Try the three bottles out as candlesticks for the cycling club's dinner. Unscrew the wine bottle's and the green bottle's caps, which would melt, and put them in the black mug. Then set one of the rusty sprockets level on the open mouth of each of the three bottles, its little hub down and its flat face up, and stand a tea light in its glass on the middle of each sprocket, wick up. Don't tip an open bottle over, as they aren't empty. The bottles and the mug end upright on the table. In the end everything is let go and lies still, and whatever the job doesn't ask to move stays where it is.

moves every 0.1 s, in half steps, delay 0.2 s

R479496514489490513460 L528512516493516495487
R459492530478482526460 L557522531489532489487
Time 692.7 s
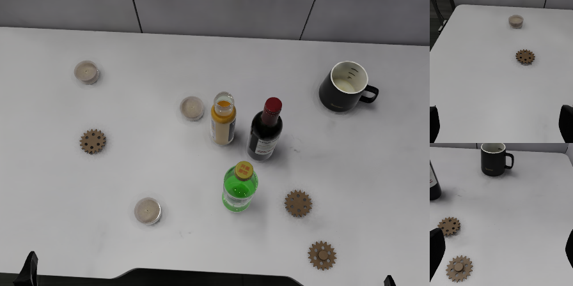C570 R580662250505547588600499495100 L419664261493557582600503507099

R424482553463474535465 L599536549482554484493
R400474569453472540484 L630544559480566480500
R409478562457478530494 L646546559484568477500
R417476556473486516500 L602528539492544483500
R445482537489496507500 L552510519499520490500
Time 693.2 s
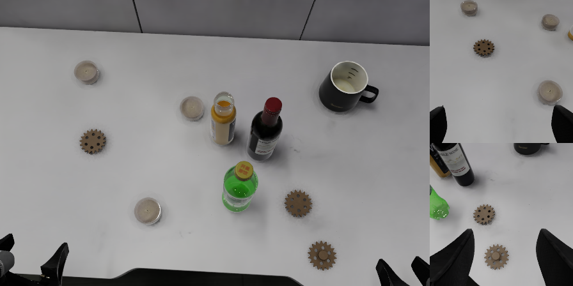C570 R565659260477569569597523510050 L440672271528566569595490470087

R427474557486498501500 L568518522497524490500
R398470575489500493500 L607536531497536488500
R369470586491500487500 L642548537499542484500
R359472587506506481500 L644544537507536483500
R359474585518512476500 L640540536513530485500
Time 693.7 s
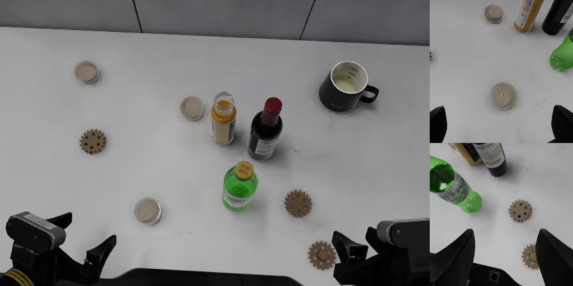C570 R548656270476577559597523510050 L456678275547566559585483451087

R368476576530516475500 L633534530521522484500
R374474572540518476500 L627532527525518486500
R405476557538516480500 L617528528533512489500
R428478545537514485500 L613526524539508488500
R464484525523508492500 L608518520543506486500
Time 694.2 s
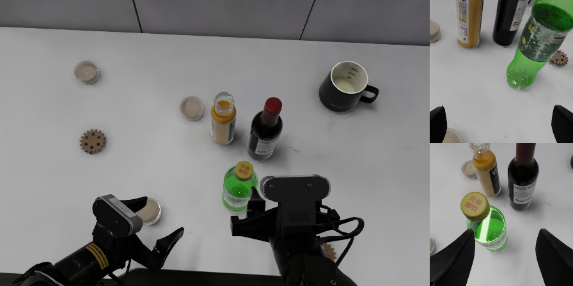C570 R519652286493568573600506504050 L484688281561556555574484434087

R487490513514506495500 L600510519547504484500
R499492508508504497500 L579504513541502486500
R501494506 L559500509533500489500
R500494504 L533496505521500492500
R500496504 L516496503512500495500
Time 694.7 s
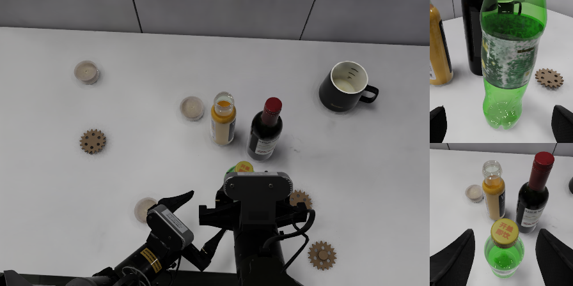C570 R514651289497562579600504501050 L502693284567536565570497429087

R500496502 L508496501
L506496499
L506496499
L506496499
L504498500
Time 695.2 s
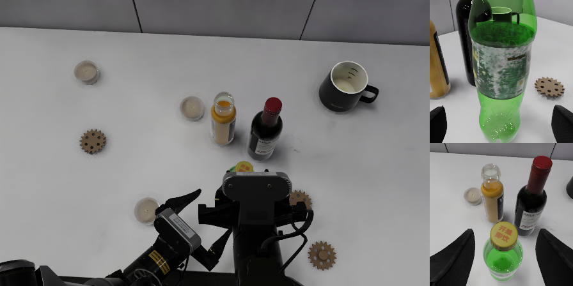C570 R515650289498560580600502501050 L504693284568532566570499429087

hold
hold
hold
hold
R499512512 L515512515
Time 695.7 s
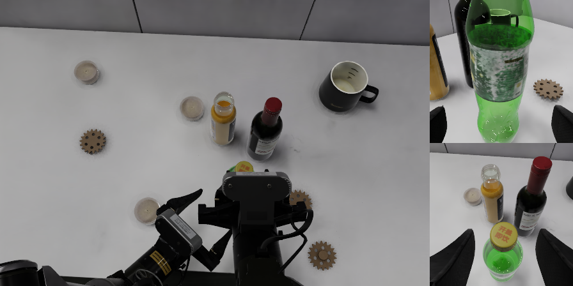C570 R514650289498560580600502500050 L504693285568531566570500429087

R498524524 L531526529
R497540534 L546536548
R497550538498498500500 L557538555
R499548528 L550530548
R500542518 L540524539
R501526510 L520516522
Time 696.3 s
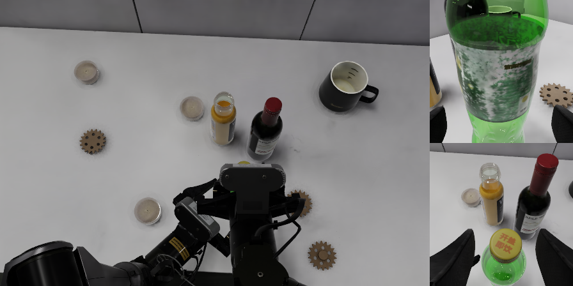C570 R514657294499560580600502501050 L514699294568530567571500429087

R503516506 L507512509
R502508504 L500508502
R502508502 L500508500
R504508502 L500506500
R504506502 L498506500
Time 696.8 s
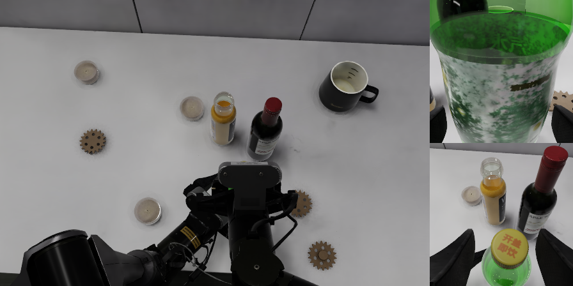C570 R513659295498560580600502501050 L516700296568530567571500429087

R504506502 L498506500
R502502502
hold
hold
hold
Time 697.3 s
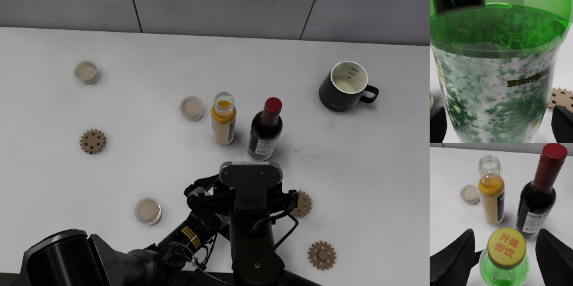C570 R514660295498561579600502501050 L516701296568531566570500428087

R500498500500500500460 L500500500498498498460
R500496502500500500460 L500500500498498500460
R500496502500500500465 L500500500500498500460
R500496500500500500470 L500500500500500500460
R498496500500500500470 L500500500500500500460
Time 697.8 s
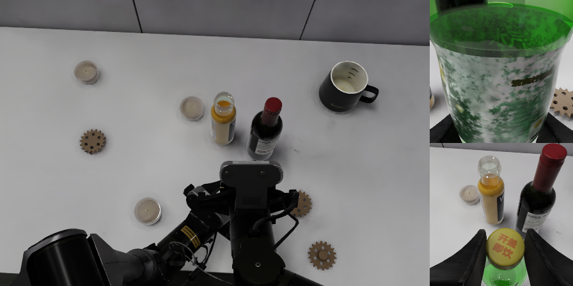C570 R514660295498561579600502501031 L516701296568532567570500429053

R498496500500500500470 L500500500500500500460
R498496500500492500490 L500500498500502500460
R496496500500484502490
R496496500502464500490 L500500498500508500490
R496496498502446500490 L500500498500514500490
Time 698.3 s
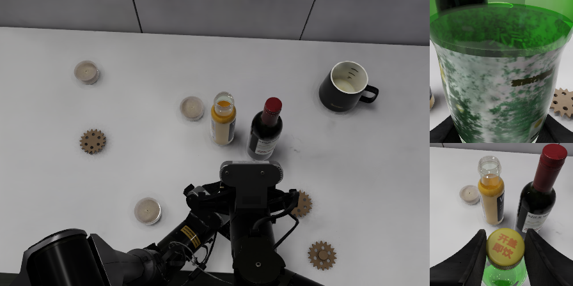C570 R514660295496561579600502503031 L516701296568532567570499429053

R492494497502428500490 L502500496500520500490
R490492495502418500490 L501500494500522500490
R490490495504426500490 L499500492500520500490
R490488495506438501490 L497500492500518500490
R491490495504450502490 L497500492500514500490
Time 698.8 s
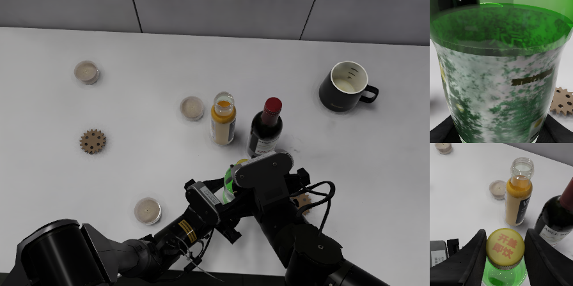C570 R514660296460561568586500551030 L516701297575531558562500421053

R493490495502458504490 L497500492500512500490
R493492495502456504490 L497500492500512500490
R493492495502454504490 L497500494500512500490
R491488491502436502490 L497500492500516500490
R489486491502422502490 L497500492500520500490
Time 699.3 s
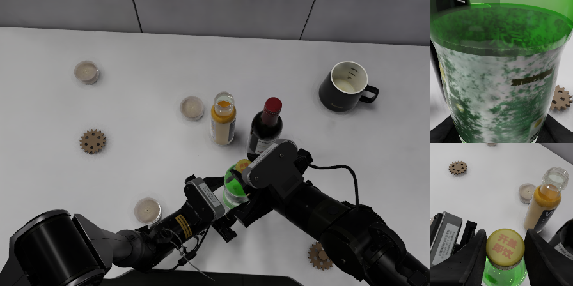C570 R514660295441562552566500575030 L517701296580531552555500416053

R489484491502420504490 L499500492498522500490
R489482491503424506490 L499500492498520500490
R493478493500444504490 L499500494500516500490
R493474493500460504490 L499500494500512500490
R495468494498480504490 L500500496500506500490
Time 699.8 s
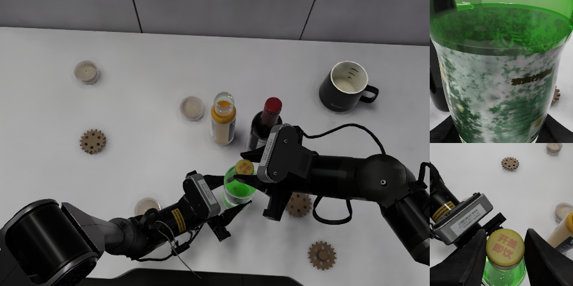C570 R513658295423562518522500597030 L516701295585531542544500410053

R496464496498490504490
R496476496498496502490
R495486494
R496494496
R495496494
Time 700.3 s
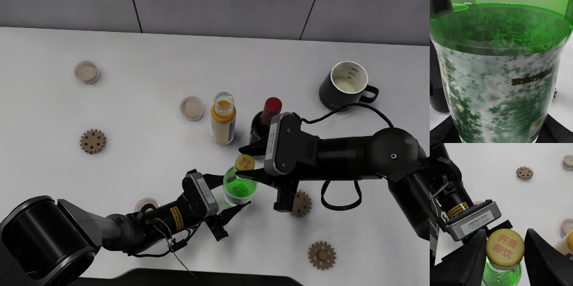C570 R513653295422561514517499599030 L516701295586531541543500410053

R495494494
R495494494
R496494496
R496496498
R496498498
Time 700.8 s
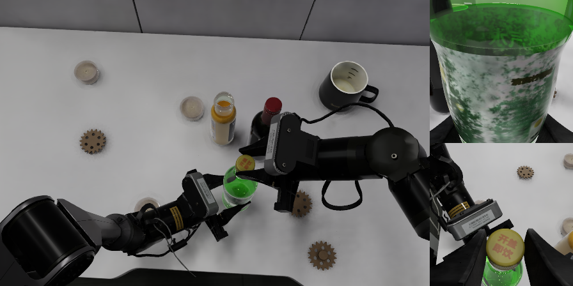C570 R513653295422561514517499599030 L516701295586531541543500410053

hold
hold
R521502510490510495490 L500500500500500500535
R542508520481522488490 L500500500500500500535
R577526535468540477490 L500500500500500500528
R605546547461554467490 L498500500500500500509
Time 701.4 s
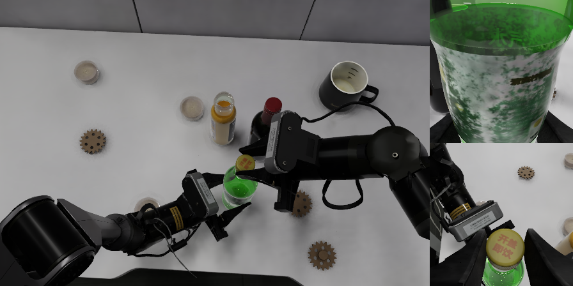C570 R516653296424564515524506597030 L516701295586531540542500409081

R624558559457564464490 L469486489502500504500
R630560565459570464490 L440474477507502507500
R633558574465572465490 L434468482526508526500
R634554584471572466490 L443470491546514544500
R627552599479566470490 L460478504557518557500
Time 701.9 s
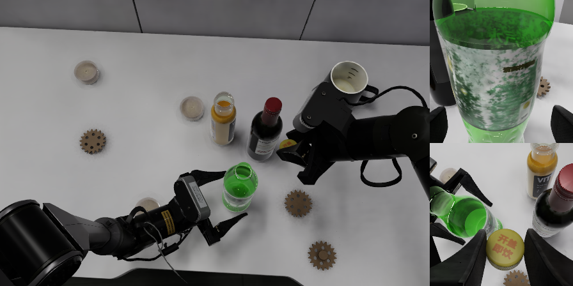C570 R539663308450584522566521572030 L509697292585535540540508409086

R618552610486562473490 L469484509560520565500
R605556619494554478490 L472482521558520567500
R594560626500548480490 L477474530556520569500
R588562633506542481490 L476458544550518570500
R584562635511540483490 L475448552545516572500
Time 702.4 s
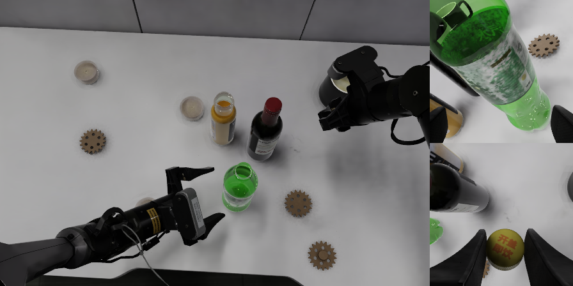C570 R558673329472592527590515541030 L502693295573551545515553416086

R582558625513540483490 L477432560526508566500
R581554617515538485490 L482420564511504557500
R569538592515532487490 L500410566485492533500
R559524571513528489490 L518406567467488515500
R540508541511518491490 L542412563447482491500
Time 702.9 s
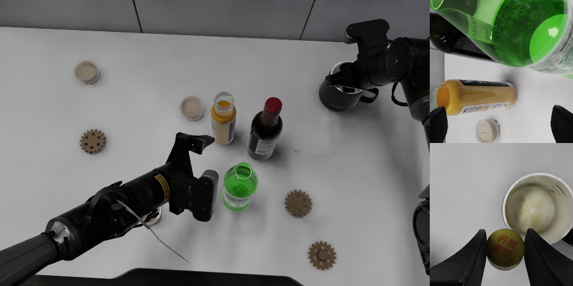C570 R573688353490592537599505514030 L500676310549571551484565426086

R524496524507508493490 L557424557436482478500
R515492513508502495490 L572434544429490464500
R513492509506500495490 L581438533428496454500
R513494507504500496490 L580444519433504448500
R513494507504500496490 L575446507439510445500
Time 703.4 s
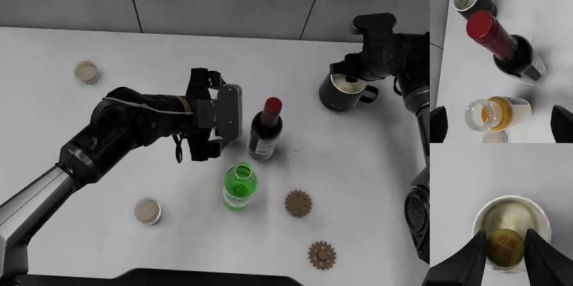C570 R576689357493592540600503509030 L513661323559576525504528404086

R511494507504500496490 L556454499456514454500
R509496505 L542460494469514463500
R504498504 L524472494484512477500
L513482493493508489500
L507488493497506494500
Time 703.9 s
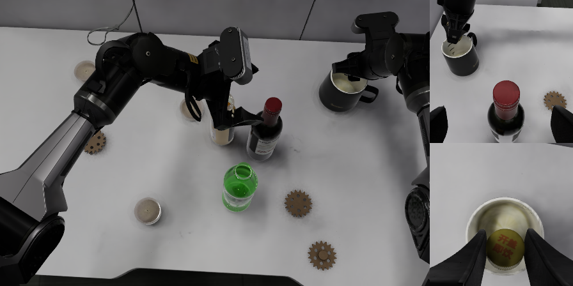C570 R577688358495591541600501508030 L522655325578563504504501400086

L504492496
L504492496
L504492496
L502492496
L502496498
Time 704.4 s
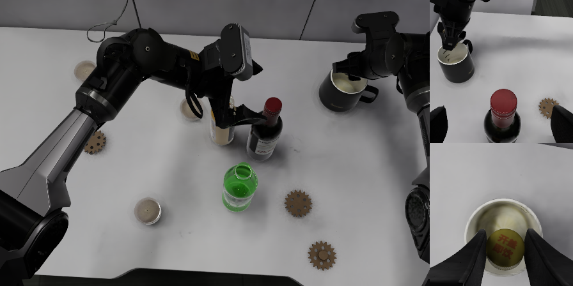C570 R577688358495591541600501509030 L522654325579562502503500400086

hold
hold
hold
hold
hold
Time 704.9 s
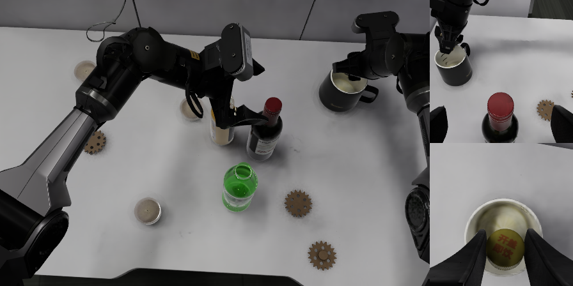C570 R577688358495591541600501509030 L523654324579561501502500400086

R498520502494500499490 L512506499500500500464
R499542506486500499490 L526514500502500500464
R497568508480500498490 L536526501502500500478
R496584504476500498490 L546536500502500500495
R496574502482502500490 L536534501
R498558502488502499490 L524528502
